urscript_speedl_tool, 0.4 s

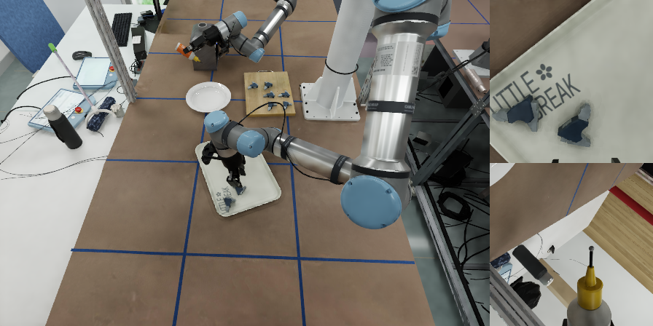R -263 746 1154, -78 16 -60, 32 -72 -61, 37. L -15 939 606, 24 97 -6, 26 0 97, 53. Camera 1015, 0 81 59, 100 0 0

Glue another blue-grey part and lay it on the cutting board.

speedl(in_tool([0.000, 0.000, 0.000, 0.00, 0.00, 0.00]), a=5) # right
rq_move(254) # right
speedl(in_tool([0.003, 0.003, 0.002, 0.00, 0.02, -0.01]), a=5) # left
rq_move(100) # left
